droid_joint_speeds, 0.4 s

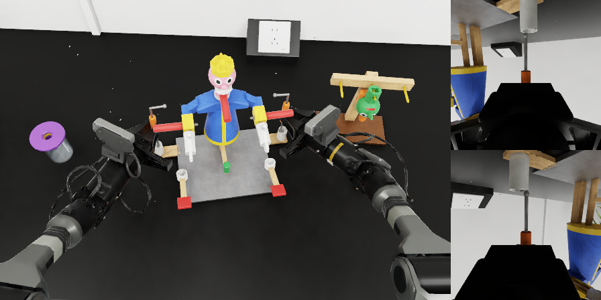R joints 0 139 -98 -66 -47 48, 616 -157 123, 77 62 -14, -63 77 -3, 13. L joints -10 129 -78 28 -40 -19, 585 128 129, 88 -46 -12, 47 88 3, 13. Camera 135 -4 824, 49 -2 -87, -3 -100 1

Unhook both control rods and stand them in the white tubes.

[0.00, 0.00, 0.00, -0.02, 0.02, 0.01, 1.00, 0.00, 0.00, 0.00, 0.00, 0.00, 0.00, 1.00]
